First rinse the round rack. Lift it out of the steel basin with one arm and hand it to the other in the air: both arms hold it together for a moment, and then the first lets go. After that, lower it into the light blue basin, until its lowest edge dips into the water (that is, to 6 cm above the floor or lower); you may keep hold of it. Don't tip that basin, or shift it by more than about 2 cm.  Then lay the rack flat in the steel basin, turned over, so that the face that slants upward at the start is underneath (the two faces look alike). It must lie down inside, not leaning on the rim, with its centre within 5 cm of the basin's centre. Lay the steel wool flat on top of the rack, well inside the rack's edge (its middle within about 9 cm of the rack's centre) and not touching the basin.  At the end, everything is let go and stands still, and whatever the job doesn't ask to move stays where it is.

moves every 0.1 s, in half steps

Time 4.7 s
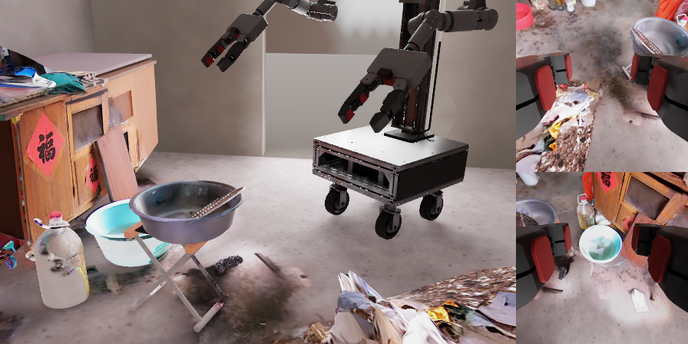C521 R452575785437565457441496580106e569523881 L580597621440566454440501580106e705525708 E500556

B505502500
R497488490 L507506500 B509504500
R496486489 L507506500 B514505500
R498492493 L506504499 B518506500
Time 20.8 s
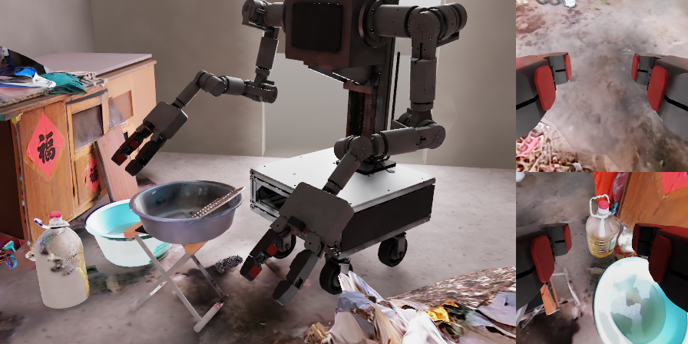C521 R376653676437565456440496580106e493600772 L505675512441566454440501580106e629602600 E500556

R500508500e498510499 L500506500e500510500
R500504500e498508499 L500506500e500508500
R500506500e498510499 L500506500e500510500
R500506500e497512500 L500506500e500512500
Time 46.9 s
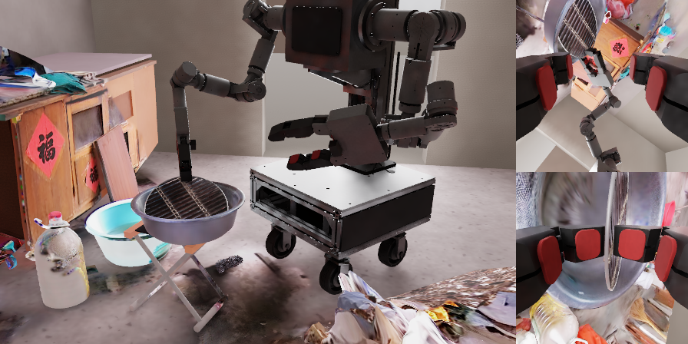C521 R439664646513572432512431429001e484599748 L520609588415528545456415470106e622603601 E500556

R500514510519500504500e479492504
R497514510519500504500
R499514512520500503500
R499514512520500503500
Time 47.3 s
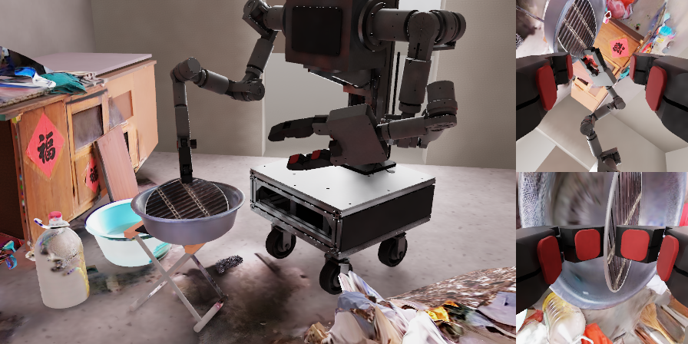C521 R439666648512581443514442420001e481596745 L520609588415528545456415470106e622603601 E500556

R499512512519500504500e477486490
R497510510519500504500e476486492
R496510512519500504500
R499510512519500504500
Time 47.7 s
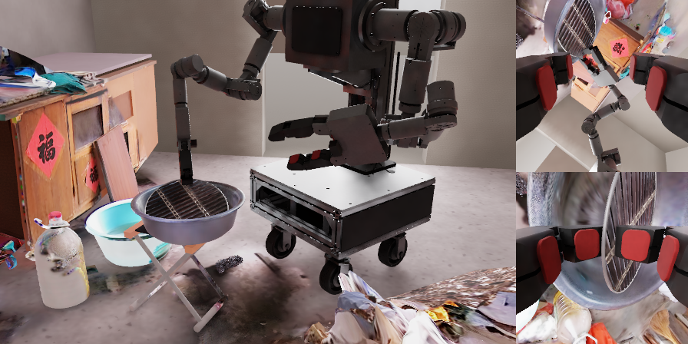C521 R439668649509589455516454413001e476593741 L520609588415528545456415470106e622603601 E500556

R499510512518500503500
R498512509518500503500e474478481
R498510509520500503500e471474478
R497510508520500503500
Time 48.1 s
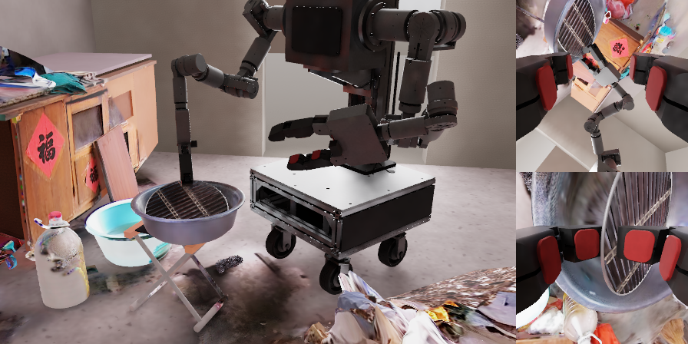C521 R438670650507594466516466408001e472588736 L520609588415528545456415470106e622603601 E500556

R498510506519500504500
R500510507519500504500
R500510507518500503500e480468473
R500508507518500503500e478466476
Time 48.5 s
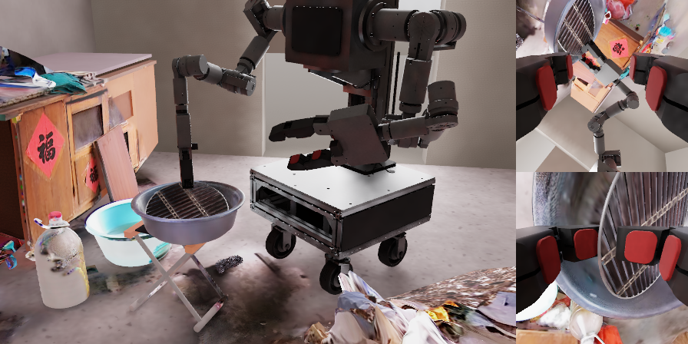C521 R439672650505598479517479404000e469582729 L520609588415528544456415470106e622603601 E500556

R498506506509500502500
hold
hold
hold
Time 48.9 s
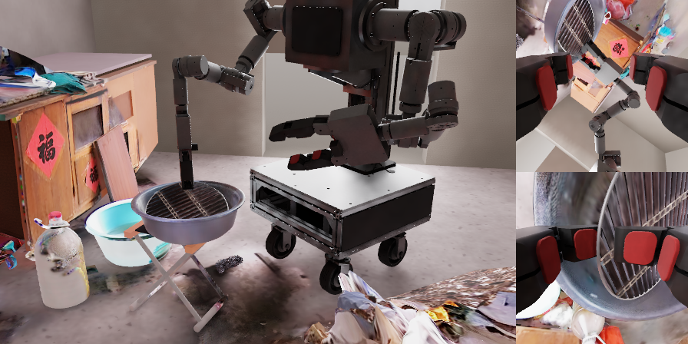C521 R439672651505598481518481403000e468579727 L520609588415528544456415470106e622603601 E500556

hold
R500502500503500500540
R501502498504500501540
R501500498503500502540
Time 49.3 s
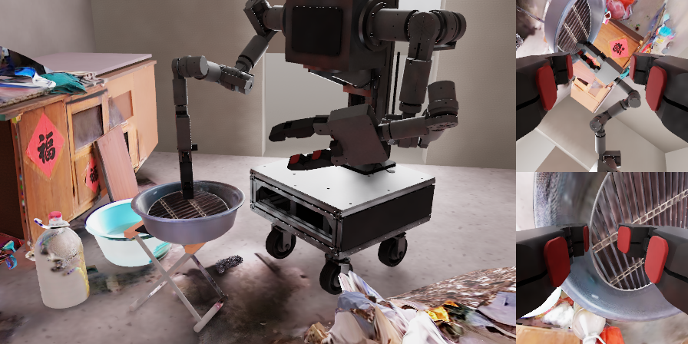C521 R438672651504598483518483403046e468578726 L520609588415528544456415470106e622603601 E500556

R501500496502500501540
R501502496504500501540e484482495
R500500500500500500530 B500500500
R500500500500500500525
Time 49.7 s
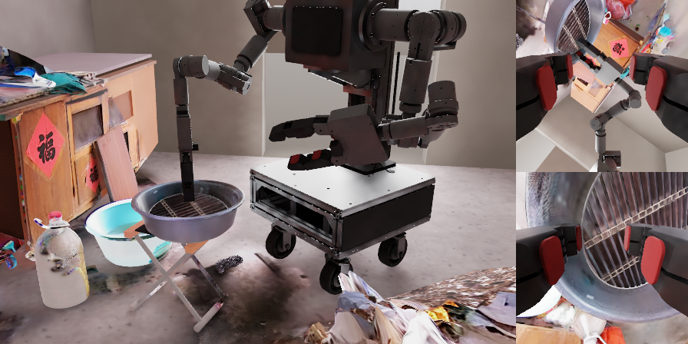C521 R439672650504599484517484403096e466577726 L520609588415528544456415470106e622603601 E500556

R502504497500500500516
hold
hold
hold
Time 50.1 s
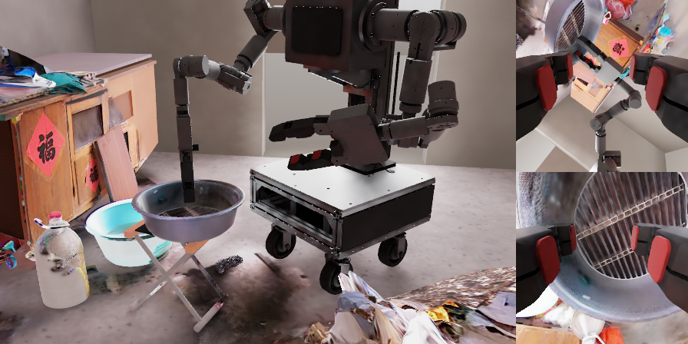C521 R439672650504599484517483403105e466576726 L520609588415528544456415470106e622603601 E500556

hold
R502498494504500501500
R502494487506500502500
R502484484
R502474481500498503500
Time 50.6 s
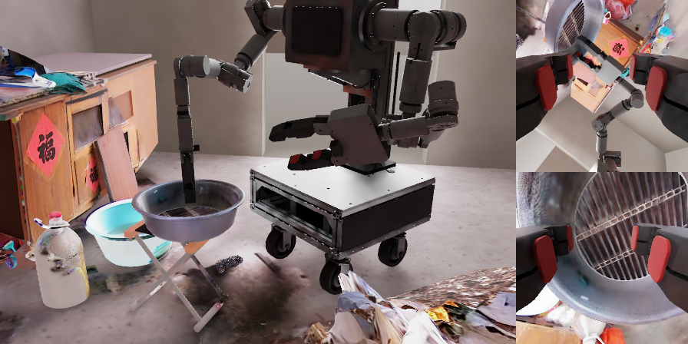C521 R440671649504599487517487402106e466574723 L520609588415528544456415470106e622603601 E500556

R501456486492498504500
R503442490484500505500e481526546
R501434496481502506500e479532557
R503432500479500504500
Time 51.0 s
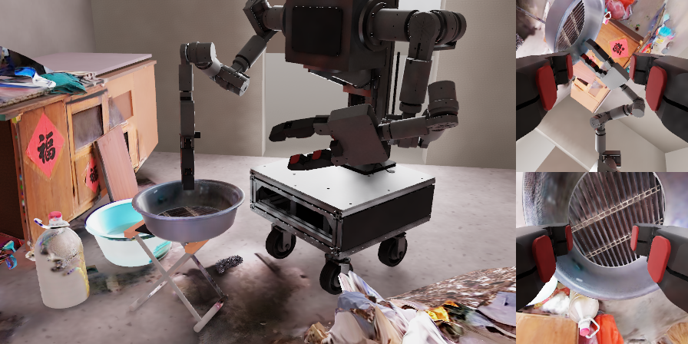C521 R440657646499597476519477405106e464577729 L520609588415528544456415470106e622603601 E500556

R500444497482500504500
R501460496488500503500
R501480498494500501500
R500494497
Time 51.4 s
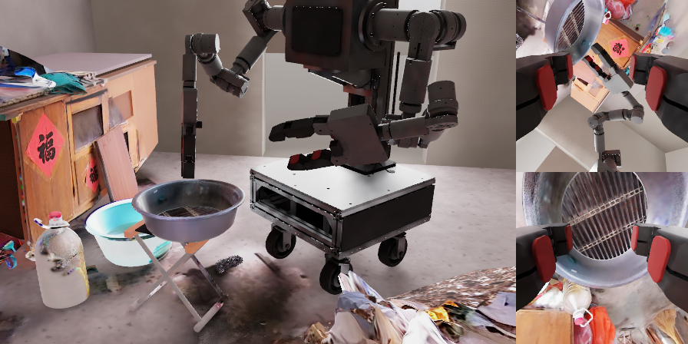C521 R440650645498595469519470407106e464580734 L520609588415528544456415470106e622603601 E500556

hold
hold
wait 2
R510500517502496501500
R521498536506492502500
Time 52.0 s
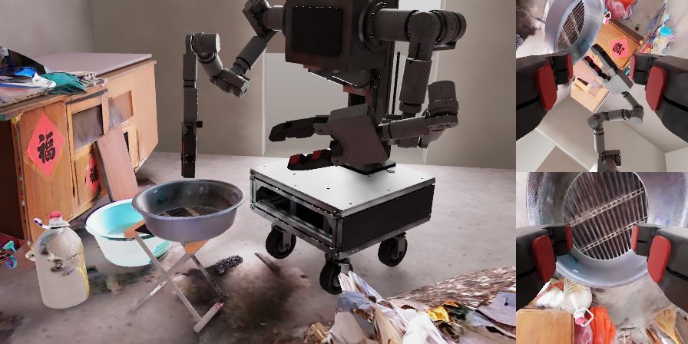C521 R441650648498595470520471407106e464581735 L520609588415528544456415470106e622603601 E500556

R533498560512488501500
R542498577514484501500
R550498590517482500500
R554498598519482502500
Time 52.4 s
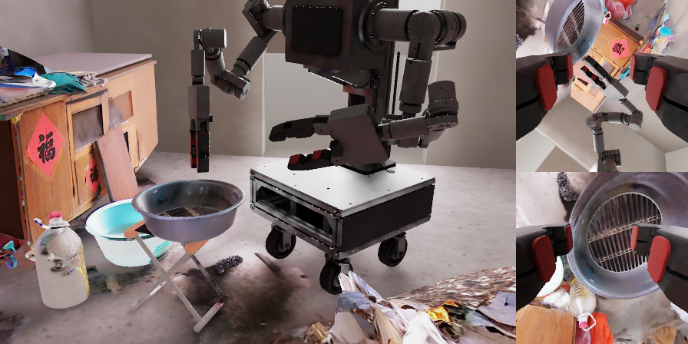C521 R450649664500598480531481407106e465583737 L520609588415528544456415470106e622603601 E500556

R555496599519480502500
R554496598519480502500
R554504598519480502500
R554510598519480502500e503514522
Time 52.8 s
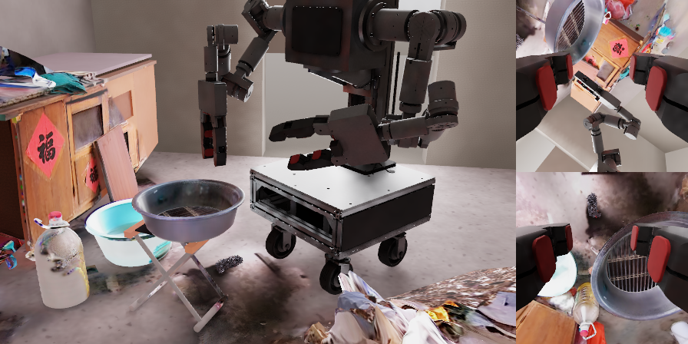C521 R461649684501600493545494411106e467586740 L520609588415528544456415470106e622603601 E500556

R545546577514486501500e505522544
R533580555510490500500
R521602531506494499500
R512610514
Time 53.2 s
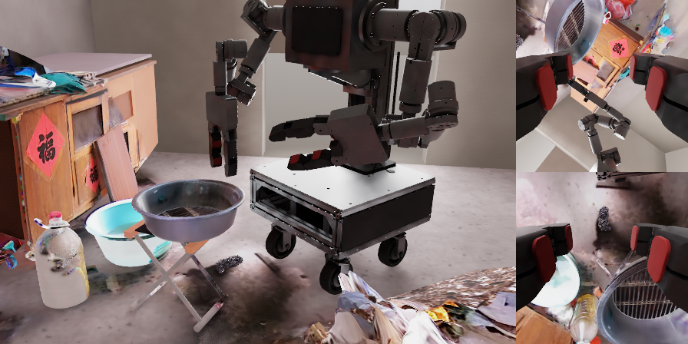C521 R468665694501600499551499414106e470592751 L520609588415528544456415470106e622603601 E500556

R507612508
R507612508
R507612508e541526541
R508612506e545524534
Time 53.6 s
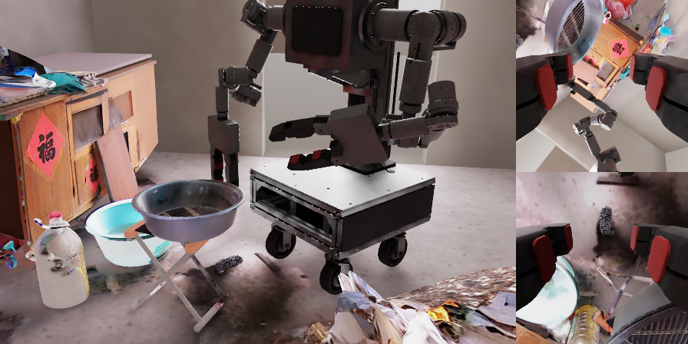C521 R469689696501600500551500414106e476596760 L520609588415528544456415470106e622603601 E500556

R508606506
R508598503
R506574505
R505554504
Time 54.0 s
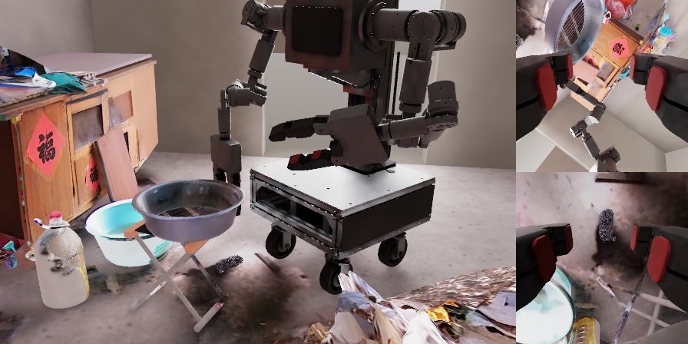C521 R471706697501600500550499414106e481599764 L520609588415528544456415470106e622603601 E500556

R502528501
R500508500e513504500
Re510504500
hold
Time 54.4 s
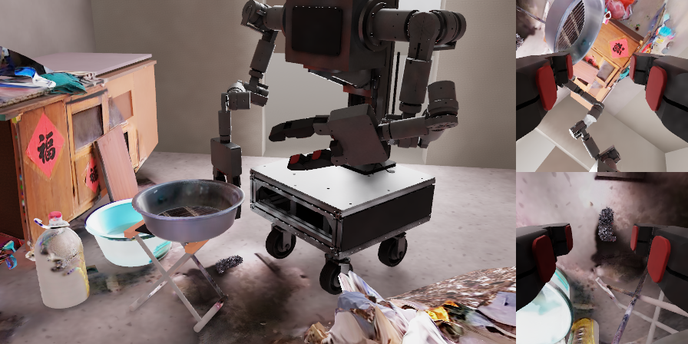C521 R470708697501600500551499414106e482600764 L520609588415528544456415470106e622603601 E500556

hold
hold
R501516498e502516501 L500514500e500514497
R501530498e502530501 L500530500e500528497
R500536500e502536501 L500536500e501536498
